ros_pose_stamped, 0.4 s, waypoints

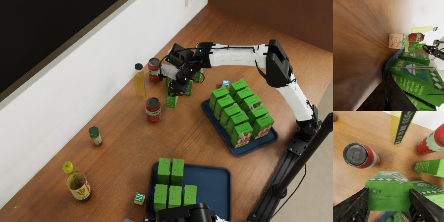R 518 -81 128, 39 14 -91, 34 -94 1, 55. L 301 339 19, 46 -76 -46, 23 -40 89, 0. Camera 78 580 1101, 33 -47 -82, -82 -58 0
right_pose: {position: {x: 0.5179, y: -0.0808, z: 0.1279}, orientation: {x: -0.962, y: -0.171, z: -0.211, w: 0.033}}
right_gripper: {position: 0.0555}
left_pose: {position: {x: 0.3005, y: 0.3387, z: 0.0188}, orientation: {x: 0.824, y: 0.224, z: 0.143, w: 0.501}}
left_gripper: {position: 0.0000}

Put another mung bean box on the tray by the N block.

right_pose: {position: {x: 0.3926, y: 0.0016, z: 0.1833}, orientation: {x: -0.949, y: -0.196, z: -0.242, w: 0.052}}
right_gripper: {position: 0.0332}
left_pose: {position: {x: 0.2885, y: 0.3392, z: -0.0001}, orientation: {x: 0.847, y: 0.221, z: 0.114, w: 0.471}}
